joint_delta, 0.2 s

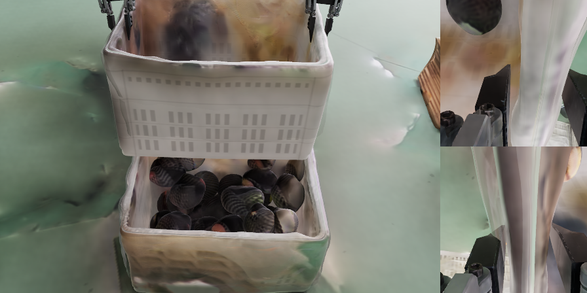R joints 58 28 -73 111 -8 36 -74, 502 -226 592, 43 8 -90, 3 99 11, 30. L joints -54 -25 68 -111 11 -44 74, 507 241 590, 43 -9 -90, 5 100 -8, 30. Camera 1452 -21 1149, -72 3 -70, 2 100 2

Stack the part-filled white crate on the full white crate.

R471560499402472528538470 L513442516598537472452470
